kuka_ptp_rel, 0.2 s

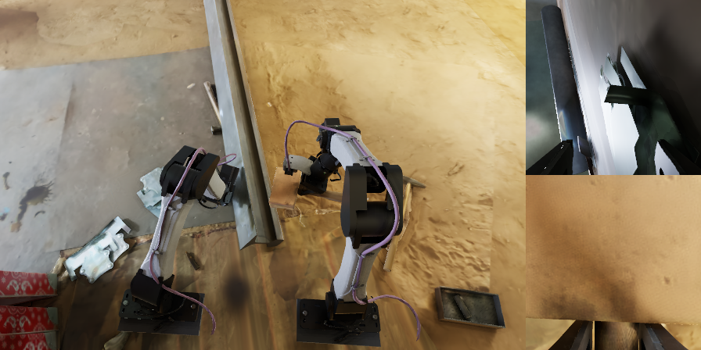R joints 5 110 79 -62 -23 -73, 336 -136 200, -7 39 -92, 97 -19 -15, 25. L joints -18 148 67 20 -69 34, 434 259 45, 44 84 -31, -19 -25 -95, 44. Camera -134 -44 1023, 53 3 -85, 5 -100 0

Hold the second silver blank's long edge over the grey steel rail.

R: GRIP(0.0)
L: PTP_REL {A1 0.88, A2 0.53, A3 0.61, A4 0.59, A5 0.06, A6 0.56}
L: GRIP(44.2)
